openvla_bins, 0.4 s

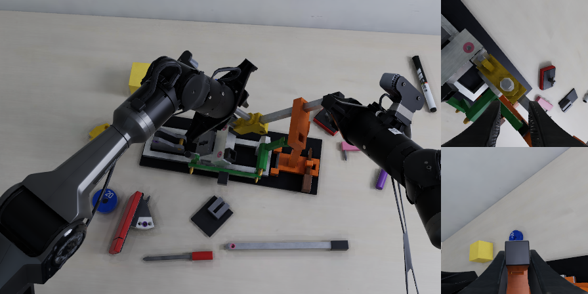R 191 -71 810, -38 -51 77, 70 39 60, 17. L 27 -70 868, 41 9 91, 62 -76 -21, 25. Camera 951, 0 -41 -91

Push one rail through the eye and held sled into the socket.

123 129 133 128 129 126 0 128 128 128 128 128 128 66
